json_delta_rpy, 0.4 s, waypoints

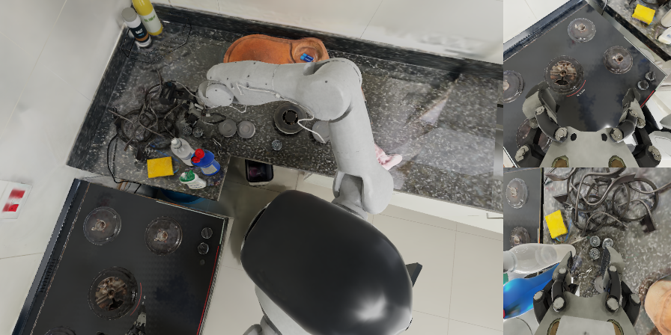R 595 -175 170, 50 40 -77, 42 -89 -19, 54. L 354 447 179, 74 -32 -59, -37 -93 4, 120. Camera 197 -8 1010, 11 -17 -98, -83 -56 0

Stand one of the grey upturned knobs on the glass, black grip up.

{"right": {"position": {"x": -21.9, "y": -4.0, "z": -113.9}, "rotation": {"roll": -13.9, "pitch": 4.2, "yaw": -4.1}, "grip": 0.46}}
